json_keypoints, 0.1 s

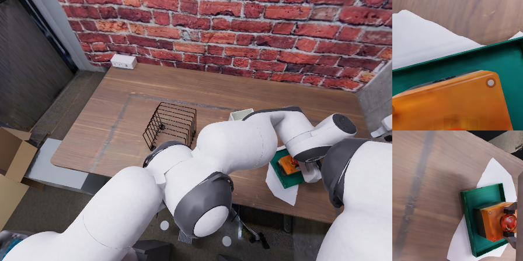R 535 -540 274, -12 43 -90, -24 86 44, 78. L 485 -346 89, -1 0 -100, 97 24 -1, 38. Camera 146 4 791, 50 9 -86, 19 -98 0
{"right": {"points": [549.3, -591.2, 381.9, 546.4, -582.0, 252.7, 522.8, -497.8, 296.1]}, "left": {"points": [485.8, -346.5, 209.2, 513.3, -339.3, 89.0, 457.0, -353.4, 89.3]}}

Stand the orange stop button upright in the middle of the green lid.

{"right": {"points": [549.1, -591.2, 382.1, 546.2, -582.1, 252.8, 522.7, -497.7, 296.3]}, "left": {"points": [485.7, -346.5, 210.0, 522.4, -338.1, 89.9, 448.8, -355.8, 90.0]}}
